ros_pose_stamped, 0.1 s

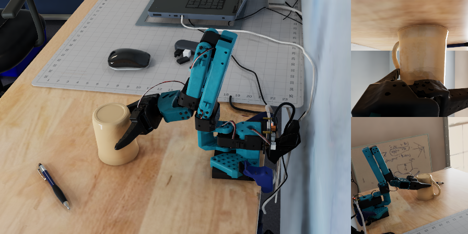R 210 -24 65, 93 -14 -33, 15 99 -1, 105. Camera -39 597 596, 16 -76 -63, -99 -15 -7
pose: {position: {x: 0.2104, y: -0.0243, z: 0.0651}, orientation: {x: 0.059, y: 0.812, z: -0.046, w: 0.579}}
gripper: {position: 0.1049}

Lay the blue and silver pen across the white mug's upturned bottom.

pose: {position: {x: 0.2105, y: -0.0273, z: 0.0693}, orientation: {x: 0.065, y: 0.822, z: -0.046, w: 0.564}}
gripper: {position: 0.1057}
